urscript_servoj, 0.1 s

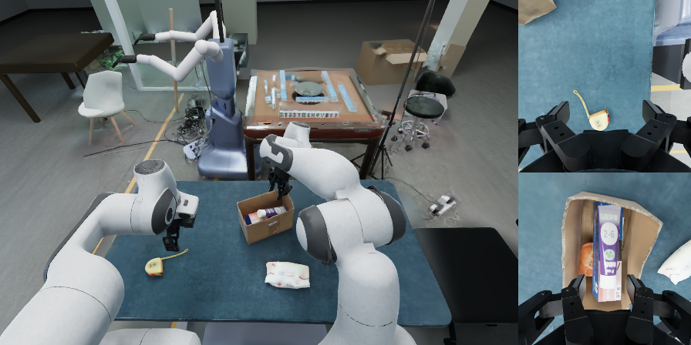R joints 15 22 -5 -99 20 113 15, 600 -67 228, -16 26 -95, -85 -52 0, 48. L joints 1 -41 -1 -153 1 112 46, 330 255 324, 0 3 -100, -100 2 0, 85. Camera -108 -36 1072, 70 3 -71, 2 -100 -3
servoj([0.2661, 0.3839, -0.0816, -1.7357, 0.3557, 1.9777, 0.2627]) # right
rq_move(110) # right
servoj([0.0151, -0.7216, -0.0128, -2.6675, 0.0191, 1.9494, 0.8049]) # left
rq_move(0) # left

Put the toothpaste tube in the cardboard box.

halt
